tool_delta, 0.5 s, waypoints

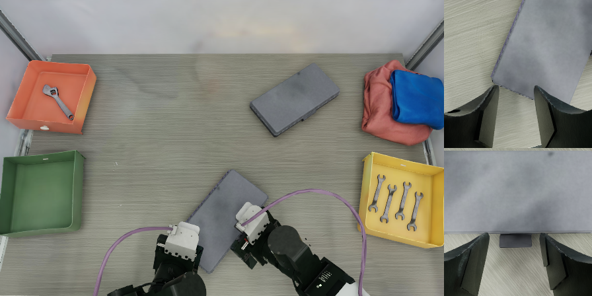R 52 794 96, -63 59 51, 63 0 78, 61. L -90 781 62, 19 62 76, 96 4 -28, 44. Camera 863, 0 93 37, 100 0 0

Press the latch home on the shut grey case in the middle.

R497500491500501500501 L514517508494505497501
